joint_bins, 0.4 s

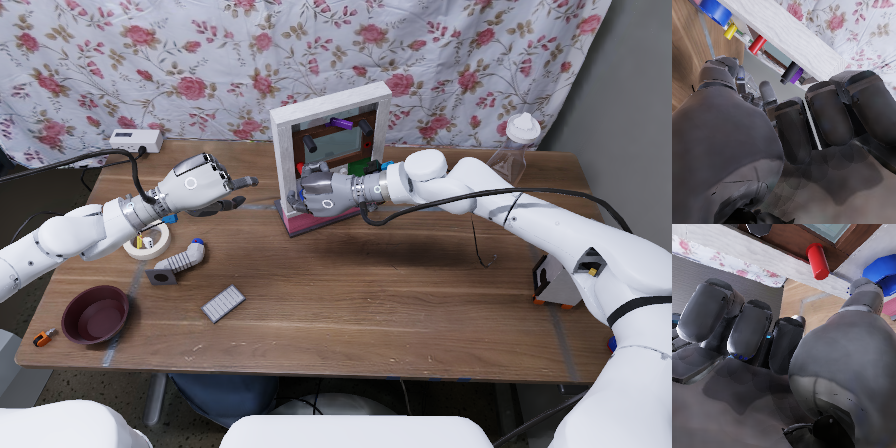R joints 20 -45 -84 -96 -107 19 -28, 613 67 256, 82 35 -44, 35 -93 -9, 62, tips -47 -132 235, -43 -206 237, -13 -144 135, 8 -147 132, 29 -154 129. L joints -33 82 112 -101 53 -15 54, 558 192 300, 68 -39 -63, 35 -58 73, 30, tips -60 146 225, -60 185 225, -25 147 126, -5 153 128, 13 161 121. Camera -9 17 968, 59 -1 -81, 1 -100 2

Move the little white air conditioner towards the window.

112 110 145 98 182 123 172 255 123 139 127 122 113 126 128 128 128 128 128 128 128 128 128 128 128 128 128 128 128 128 85 128 128 128 128 128 128 128 128 128 128 128 128 128 128 128
